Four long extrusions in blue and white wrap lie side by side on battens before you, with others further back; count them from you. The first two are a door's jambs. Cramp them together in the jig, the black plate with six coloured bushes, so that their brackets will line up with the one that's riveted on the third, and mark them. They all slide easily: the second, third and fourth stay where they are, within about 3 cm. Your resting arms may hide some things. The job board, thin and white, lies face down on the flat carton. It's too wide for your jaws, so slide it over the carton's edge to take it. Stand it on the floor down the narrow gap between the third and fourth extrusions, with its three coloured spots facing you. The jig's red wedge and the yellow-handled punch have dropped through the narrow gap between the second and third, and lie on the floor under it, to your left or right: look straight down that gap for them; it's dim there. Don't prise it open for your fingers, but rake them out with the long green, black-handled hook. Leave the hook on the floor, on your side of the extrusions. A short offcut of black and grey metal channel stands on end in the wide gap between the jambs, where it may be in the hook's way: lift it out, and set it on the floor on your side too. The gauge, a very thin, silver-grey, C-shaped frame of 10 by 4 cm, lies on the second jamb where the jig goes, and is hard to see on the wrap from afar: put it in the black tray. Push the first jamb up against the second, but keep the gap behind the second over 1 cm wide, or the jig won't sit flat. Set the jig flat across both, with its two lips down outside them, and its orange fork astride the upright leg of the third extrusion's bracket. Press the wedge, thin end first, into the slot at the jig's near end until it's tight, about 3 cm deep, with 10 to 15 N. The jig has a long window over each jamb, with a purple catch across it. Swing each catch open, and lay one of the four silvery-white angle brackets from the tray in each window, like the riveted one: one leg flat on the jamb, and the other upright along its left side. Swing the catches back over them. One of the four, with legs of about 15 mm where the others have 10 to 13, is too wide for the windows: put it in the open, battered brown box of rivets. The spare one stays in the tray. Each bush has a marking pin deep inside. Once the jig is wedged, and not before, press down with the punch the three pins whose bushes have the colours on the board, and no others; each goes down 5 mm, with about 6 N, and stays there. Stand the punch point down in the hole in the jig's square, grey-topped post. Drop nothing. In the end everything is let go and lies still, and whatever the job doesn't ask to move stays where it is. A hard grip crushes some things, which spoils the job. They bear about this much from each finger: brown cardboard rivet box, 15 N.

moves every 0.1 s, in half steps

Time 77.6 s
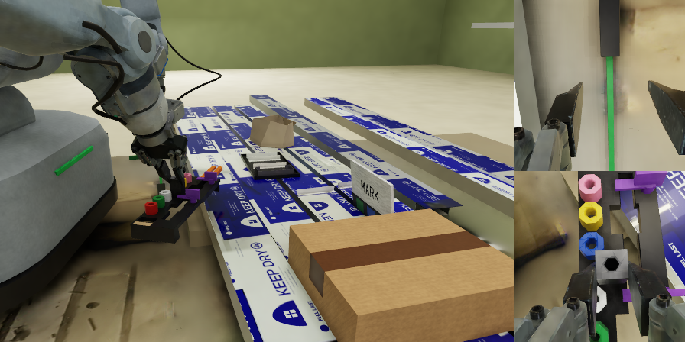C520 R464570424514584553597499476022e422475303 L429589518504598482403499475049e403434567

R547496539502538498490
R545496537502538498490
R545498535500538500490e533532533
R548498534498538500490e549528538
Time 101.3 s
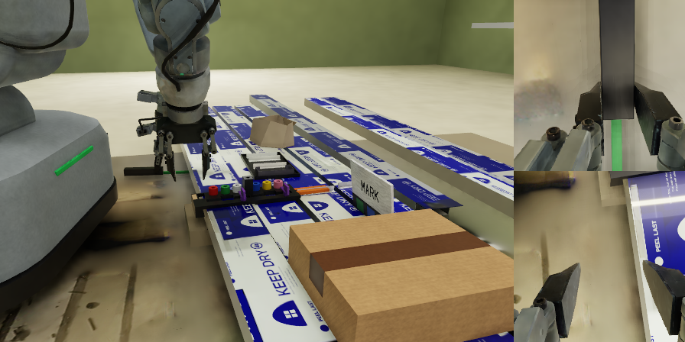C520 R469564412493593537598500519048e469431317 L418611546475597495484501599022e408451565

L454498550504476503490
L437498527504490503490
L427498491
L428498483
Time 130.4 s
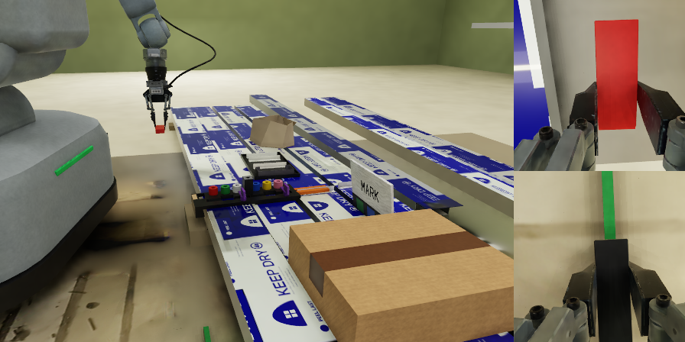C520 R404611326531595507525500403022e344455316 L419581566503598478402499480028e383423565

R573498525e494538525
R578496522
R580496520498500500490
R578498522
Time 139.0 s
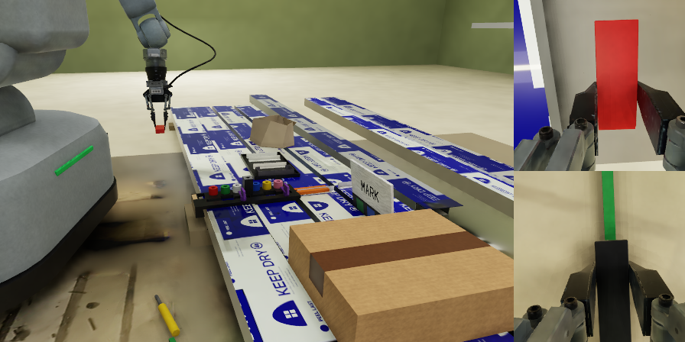C520 R408612299522597513552500415024e349462315 L419581566503598478402499480028e383423565

R502500502500500500524
R500500500500500500508
hold
hold
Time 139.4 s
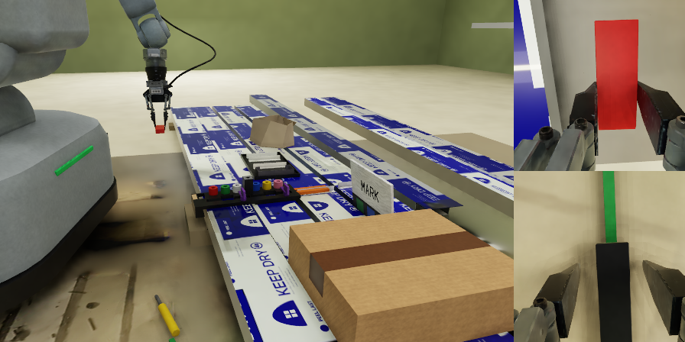C520 R409612300523596513552500415048e349462315 L419581566503598478402499480028e383423565

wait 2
R500460498
R500420498
R504398499
R506396503
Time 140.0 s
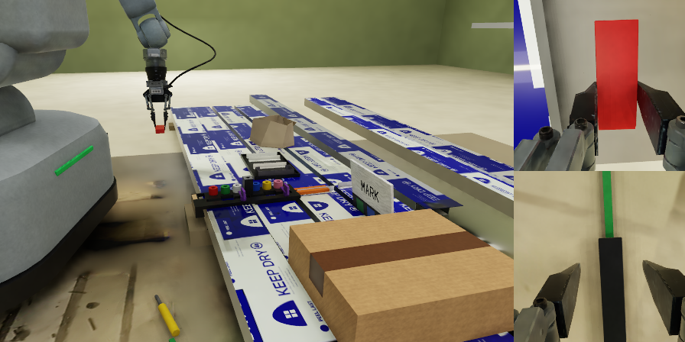C520 R408597299522597513552500414048e345450314 L419581566503598478402499480028e383423565

R506398503
R508398501
R506438503
R504476503e498476498
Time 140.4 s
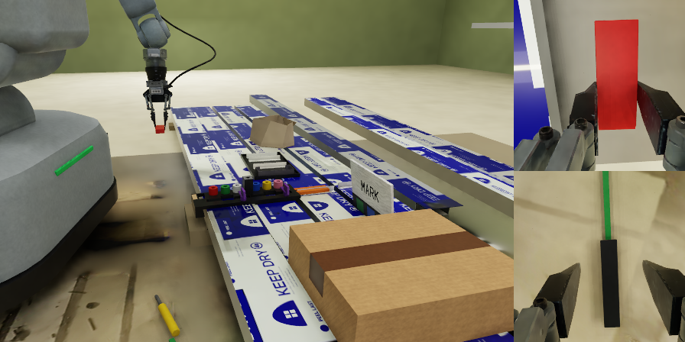C520 R408583299522597513552500415048e341437314 L419581566503598478402499480028e383423565

R502496502e503492494
hold
hold
hold
R520464527504506503500 L518464472495500493490
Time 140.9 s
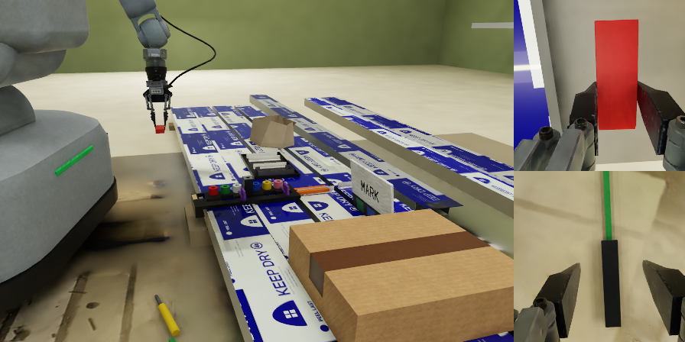C520 R408581300522597513551501414048e341435314 L419580565504597478402499480028e381422564

R536428556507512505500 L535426445488500486490
R549410574512514504500 L550408427485500479490
R547410576511514506500 L556406426487500480490
R548410572511514506500e497454506 L554408425487500482490e448460470
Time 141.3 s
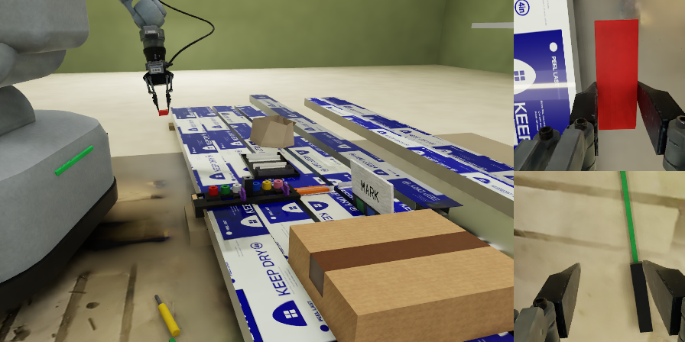C520 R416565314519597518541510409048e339428316 L428563552515594469403509478028e367416559

R549408574512514504500e502450500 L552408427487500482490e458460471
R537424560507510505500 L535432441490502486490
R533438551505508505500 L527452454492500489490
R527454536504508503500e511468492 L522468465493500493490
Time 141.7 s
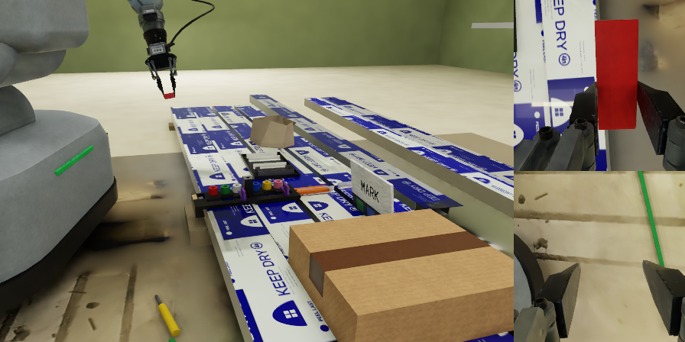C520 R424551325517596523532516407048e339422317 L435550542523590463404516478028e361411554

R529460539506508501500e521462483 L524468461493500491490
R524460544507508505500 L534464451490500486490
R531460551507510505500 L539464441488500484490
R538462554508510503500e539466470 L542470440488500484490e500494498
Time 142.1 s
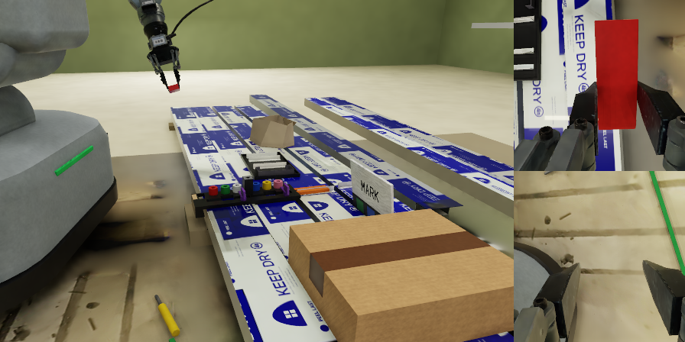C520 R428544333516595526525522406048e341418315 L440545534530586458405522476028e358410553

R538470556507510505500e564450453 L540478435488500484490e509496505
R530476555507508507500 L534486434488502486490
R532480557507510505500 L535492432488502486490
R533484560507512505500e558488462 L538494435488500486490
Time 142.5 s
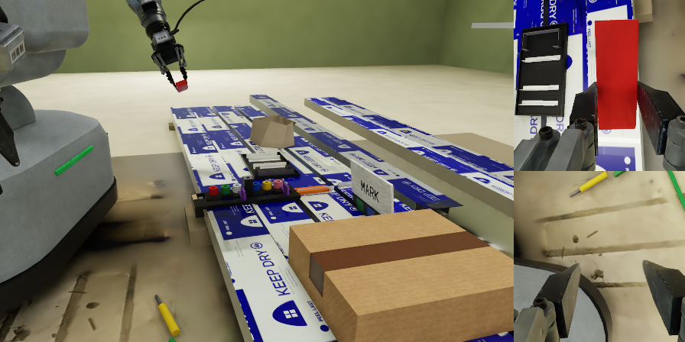C520 R436539345515594530515528405048e352412306 L449541521539578451408530474028e360411554

R533488562509510505500e563496459 L538496433486500486490
R535492562509510505500 L538498435486500486490
R537492560507512505500 L538500433486500484490
R539492563509512505500e574508463 L538498433488500484490e545518525
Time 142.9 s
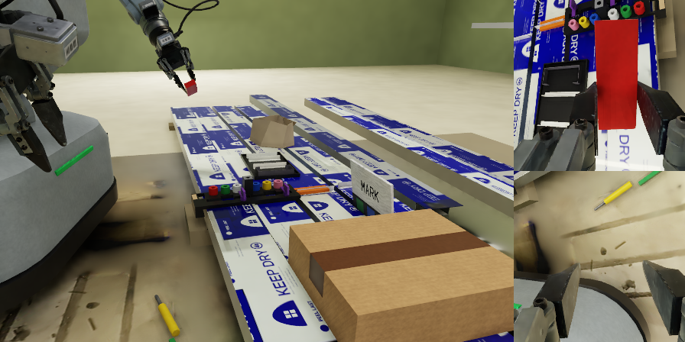C520 R443537357514593535504535406048e363414299 L457541509548569445412538471028e365416558

R537492564509510505500e585500462 L537498433488500486490e553518526
R534494558507510505500 L530500434488502488490
R537492560509512505500 L530502436488500488490
R539492561509512505500 L538500437486500486490
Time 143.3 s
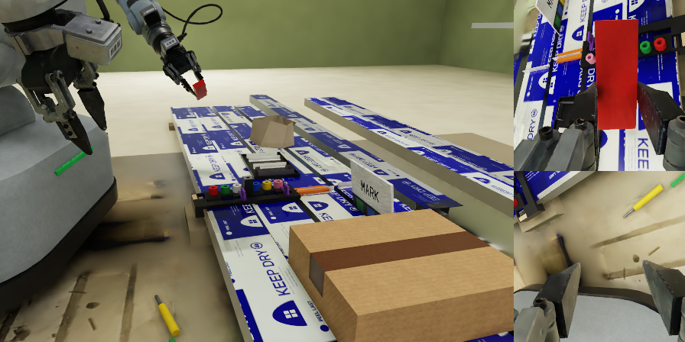C520 R451536371513590541492542410048e380418292 L466540494556557439417545466028e378421563

R541492561510512503500e574526479 L536502437488500486490
R539492561510512503500e573526483 L536504439488500484490
R535494560509512505500 L534504436488502486490
R539492561509512505500 L534508438488502486490
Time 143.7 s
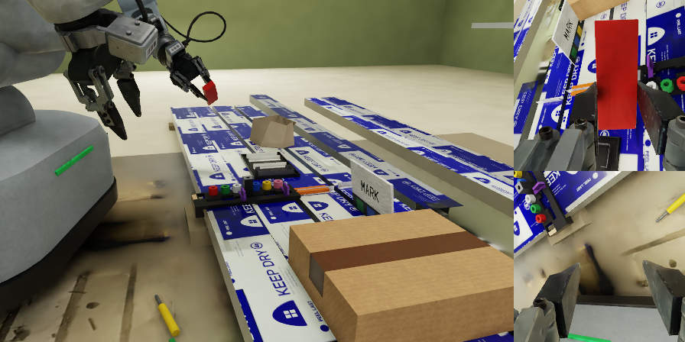C520 R457534382514588545483547414048e393423288 L473540483561546435422550462027e393428567

R542492559507512505500 L535510441488500486490
R544492557508512503500 L529514440490500488490
R544494559510512503500 L529518442490500488490
R542496559509514505500 L531518440490502486490
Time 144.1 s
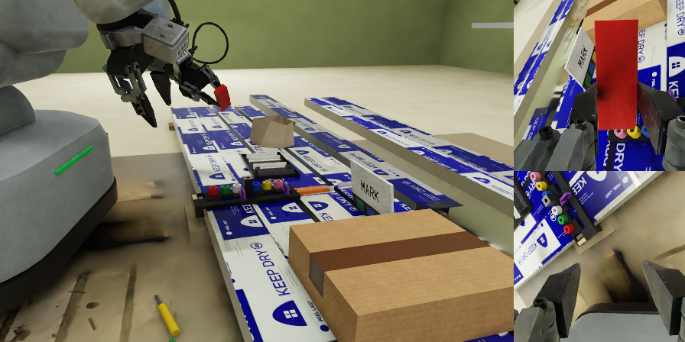C520 R466533396515585550471552420048e409431288 L483541468566531432429556457027e420439565

R542496557507514505500 L531520442490502486490e577566471
R542496557508514503500 L535518443490500486490e563570469
R544496559510514503500 L535520443490500486490
R542498559509512505500 L537518441488500486490
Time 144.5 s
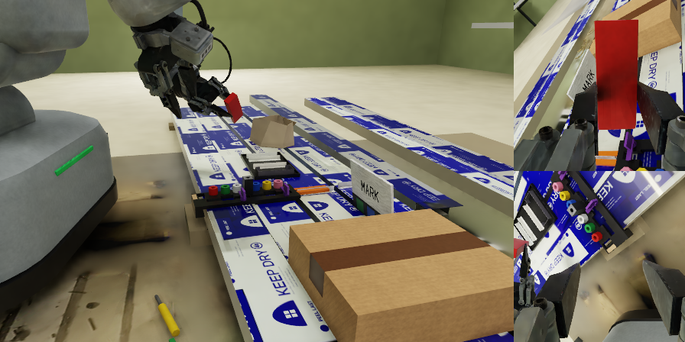C520 R473532409517582554461556427048e423439290 L490544456568518429435559452027e435452558

R544498559509512505500e556550521 L537518443488500486490
R544498559509514505500e549556524 L537520445490500486490
R542500559509516505500 L521514469495500491490
R542500559509514505500 L507506493
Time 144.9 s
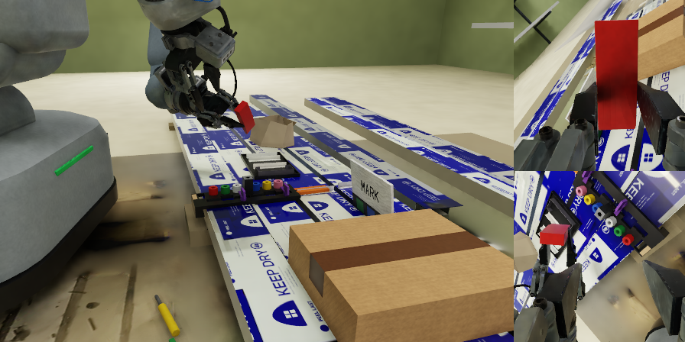C520 R481532421519579558452559435048e434448295 L496546447569509428439561449027e443463550

R525500534506508503500 L501502504
R526500530506508501500e514540516 L500500502
R527500534506510503500e513552520
R527500538506508503500
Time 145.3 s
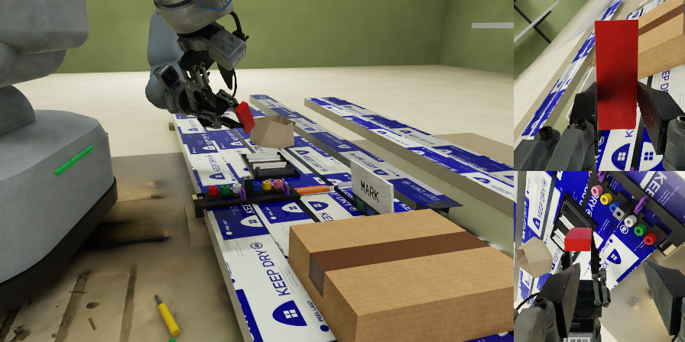C520 R485532429520577560447560440048e438456299 L496546447569509429439561449027e443463550

R517500521504506503500
R514502514504506503500
R516500517504506503500e496540514
R517498519e493548517
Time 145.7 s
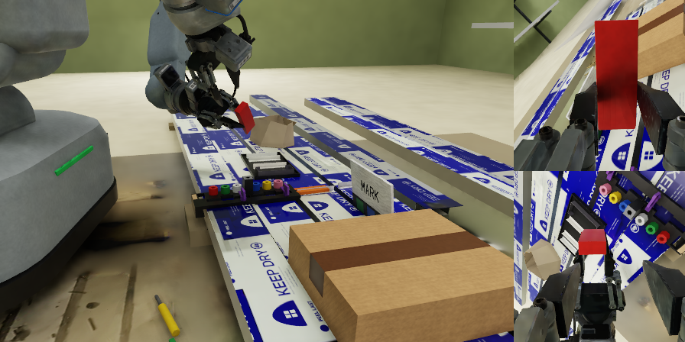C520 R487532432521577561444560443048e440461302 L496546447569509429439561449027e443463550

R514500516502504500500
R514500512
R510500512502504500500
R513500510e486538514
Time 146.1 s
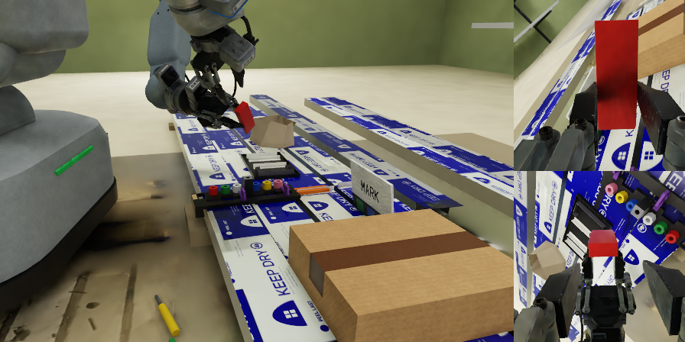C520 R489532435522576561443561445048e440466304 L496546447569509429439561449028e443463550

R512500512502504500500e481546515
R509500509
R508500501
R505500497
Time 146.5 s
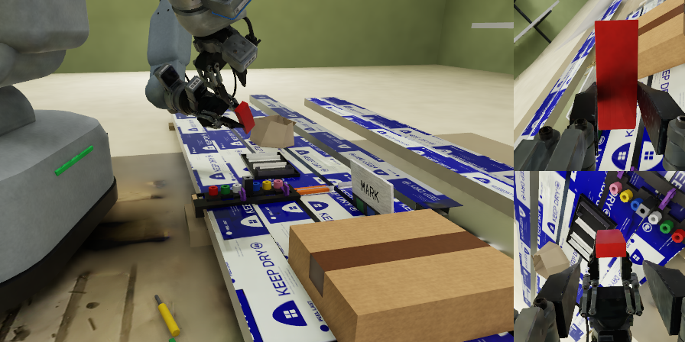C520 R490532437522575562441561447048e438471306 L496546447569509429439561449028e443463550

R504500499
R504500499
R504500499
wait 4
R504516513502500502500
R507528521
R504526517
R500522514e487542522
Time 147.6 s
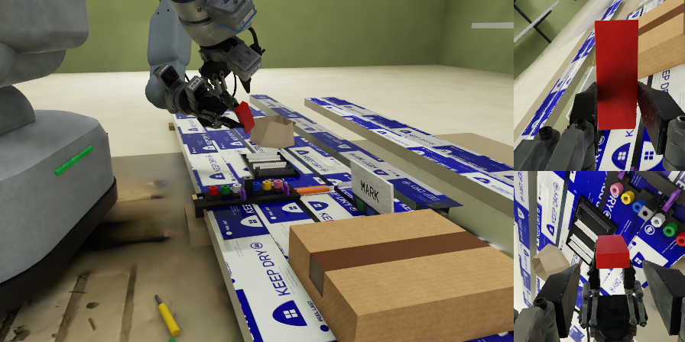C520 R492536439522575562441561447048e439475309 L496546447569509429439561449028e443463550

R502520516e482550526
R499520518
R504516511500502502500
R501510508
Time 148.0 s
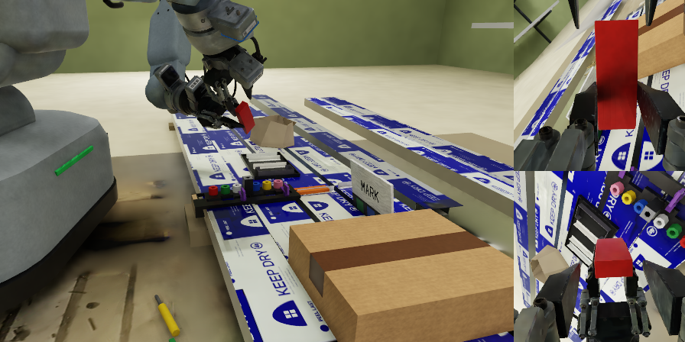C520 R493539442522575562440561447048e438481313 L496546447569509429439561449028e443463550

R499510508e486526514
R499512508e483530518
R500512510
R503510509
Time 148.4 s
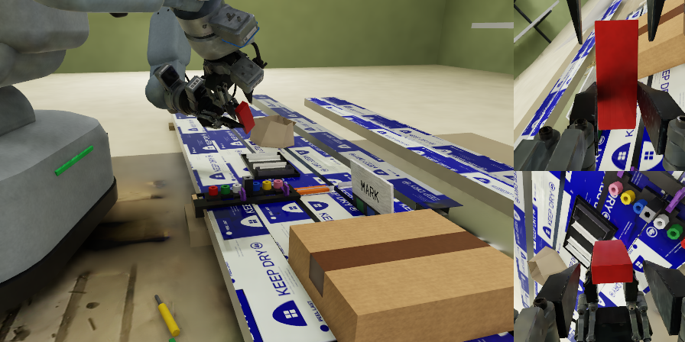C520 R493541444522576561440560447048e436485316 L496546447569509429439561449028e443463550

R501506506
R499504504500500500460e491512507
R498502502500498500460e489512504
R498500502502498500463
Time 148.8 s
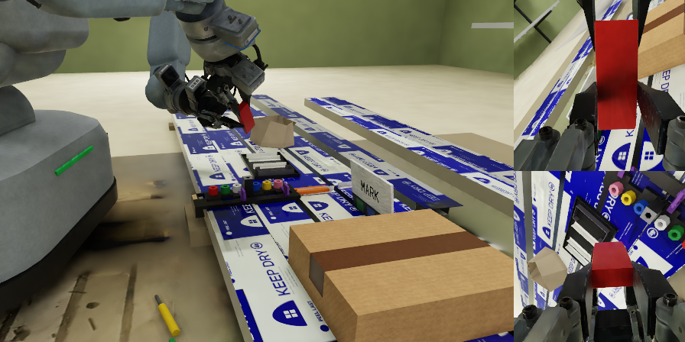C520 R493542444522576562440560447028e435487317 L496546447570509429439561449028e443463550

R498500500502500500474
R498500500500500500474
R498500500500500500474
hold
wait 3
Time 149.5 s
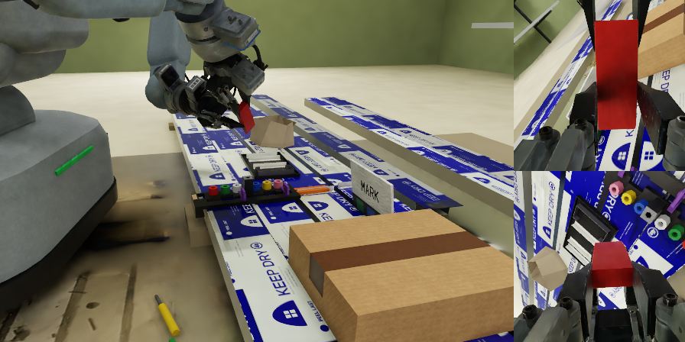C520 R493542444522576562440560447027e435487317 L496546447569509429439561449028e443463550

L500502500500500500523
L500502500500500500523
L500500500500500500518
L500500500500500500505
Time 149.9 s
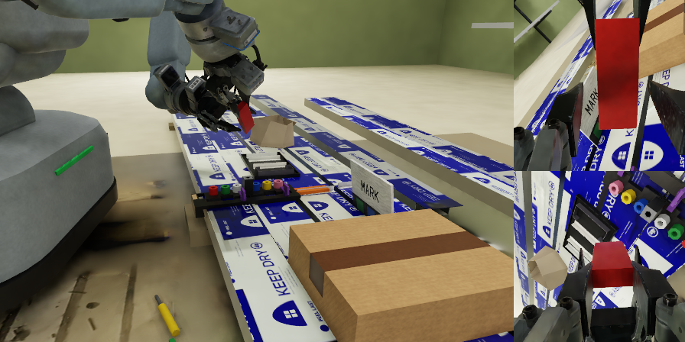C520 R493542444522575562440560447027e435487317 L496546447569509429439561449048e442462551

hold
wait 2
L482498524
L463496545
L452500562501496504500
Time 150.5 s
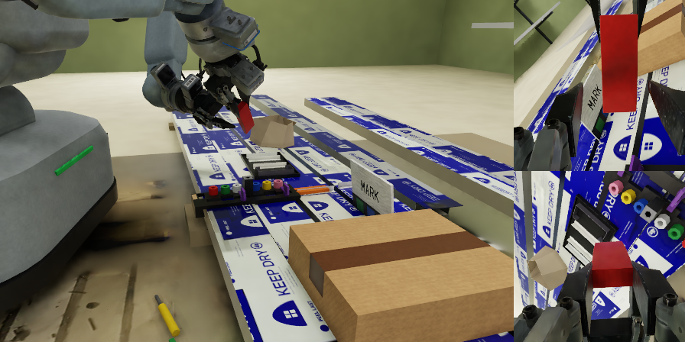C520 R493542444522575562440560447027e434487317 L493545452569509429440561449049e440461553

L453498558499496506500
Re489514508 L456496560498490512500
Re486516510 L460500563500486516500
R497500504 L461500559499480522500
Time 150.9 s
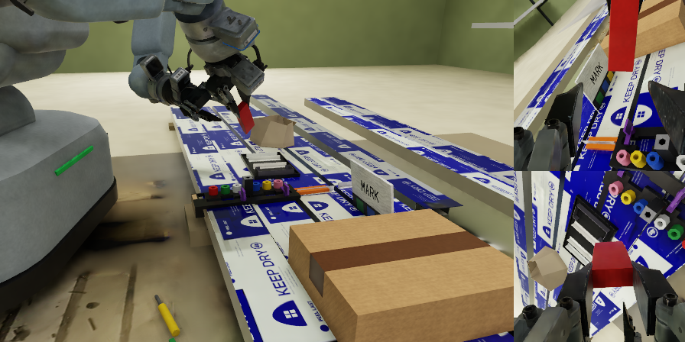C520 R493542444522575562440560447027e433489318 L484545466574515435439555443049e431454559

L465502555500476526500e443460530
R487510506490488498490 L473504542499476530500e448462524
R472522512481476495490 L485506534497474530500
R467524515477470494490 L492504525498474528493
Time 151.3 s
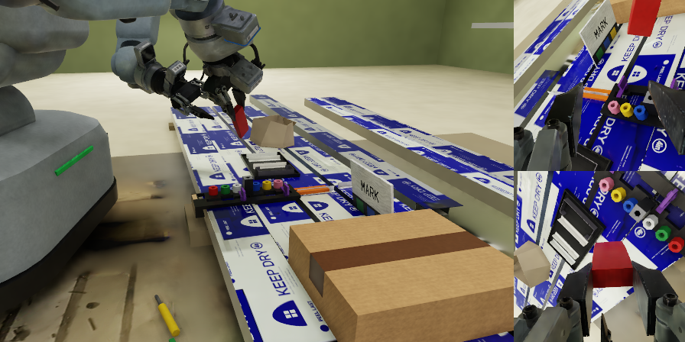C520 R489545445517580557448556436027e437489321 L479548476580532449440542432048e422447563

R466526513477470494490 L492506523498474528493
R468526513477470494490e534514542 L495506519498474528491
R466528513477470494490e536514544 L498506516497474530495
R467526515477472494490 L500506514498474528493
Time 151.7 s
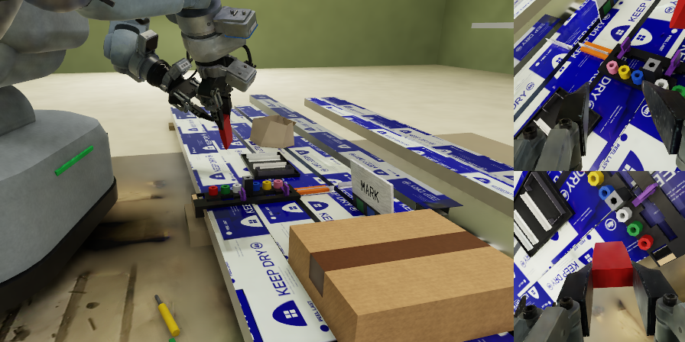C520 R483549448510588547463547420027e445490327 L477551481580548463446531422039e418444565

R468526513477472494490 L504504513496474526495
R465526515477470494490 L502506512498476528493
R468526511477470494490 L506506513498476528495
R468526513477470494490e561480552 L508504511498474526493
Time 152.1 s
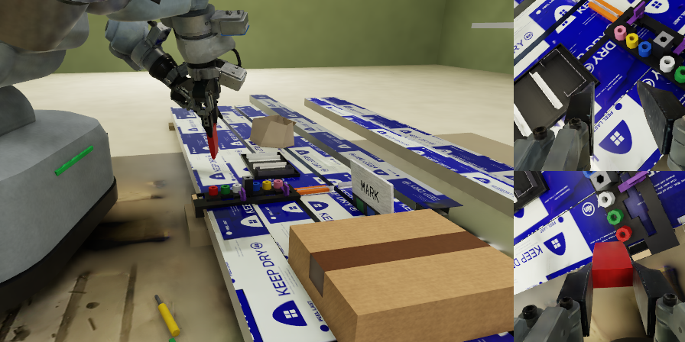C520 R476555451505595532486532406027e455490338 L476555486572566480458518411031e417441565

R470526512477470494490e566472557 L508504511498474526495
R472528510475470494490 L507504507498474526493
R470530510475470494490 L509504507498474526495
R474534510475470494490e552474571 L511506508496476526492
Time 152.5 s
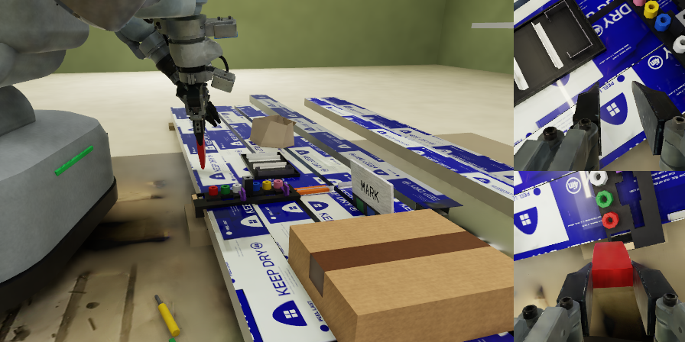C520 R469560453503599516508516402027e465486350 L475559489558581493474510404023e420441565

R478536509477472494490e554466573 L512506512498476526495e510504498
R493548503477472492490 L512506514498476526493
R496554499477472494490 L510506512499476522495
R500538498484482496490e527476551 L515502510500486512500
